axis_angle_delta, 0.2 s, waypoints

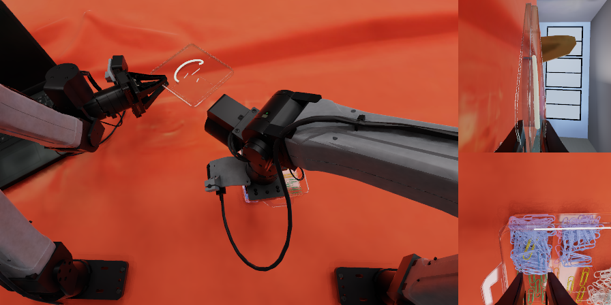R 192 -55 76, 1 -1 -100, 99 15 1, 17. L 422 171 114, 55 -83 -10, 6 -8 100, 14. Camera 50 -4 565, 39 2 -92, 3 -100 -1

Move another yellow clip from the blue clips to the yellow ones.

right position: -0.2 0.6 -1.0; rotation: 0.05 -0.02 -1.00 0.9; gripper: 1.8
left position: 0.0 0.0 0.0; gripper: 0.8
